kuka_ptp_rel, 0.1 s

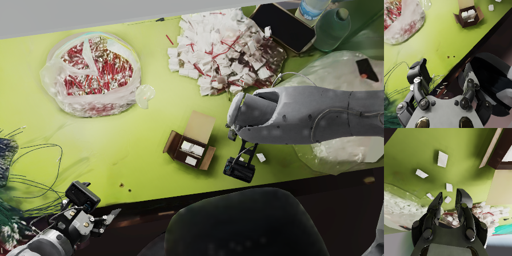R joints 7 -59 -34 -101 -73 -55 24, 342 -128 38, -1 0 -100, 50 86 -1, 30. L joints 22 4 32 -128 43 4 8, 244 235 100, 52 -56 -64, -74 -68 0, 82. Camera 187 32 1277, 15 -3 -99, -19 -98 0

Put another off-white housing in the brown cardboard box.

R: PTP_REL {A1 0.00, A2 -0.06, A3 0.04, A4 0.25, A5 0.01, A6 -0.13, A7 -0.29}
R: GRIP(28.8)
L: GRIP(82.1)
